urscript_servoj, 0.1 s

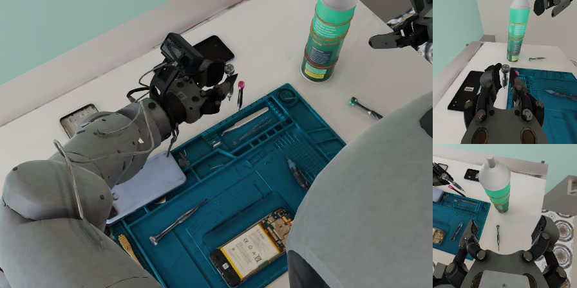R joints -108 -78 125 -133 -51 -28 63, 352 -352 198, 78 20 -59, 24 -97 0, 121. L joints 14 -82 40 -45 21 -30 51, 459 -91 129, 10 -99 -11, -99 -11 4, 16. Camera 29 236 858, 39 -28 -88, -58 -82 0
servoj([-1.8866, -1.3680, 2.1850, -2.3281, -0.8826, -0.4973, 1.1016]) # right
rq_move(0) # right
servoj([0.2426, -1.4317, 0.6994, -0.7880, 0.3583, -0.5212, 0.8861]) # left
rq_move(222) # left

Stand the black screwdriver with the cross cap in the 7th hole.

servoj([0.2384, -1.4306, 0.7052, -0.7887, 0.3555, -0.5305, 0.8820]) # left
rq_move(255) # left
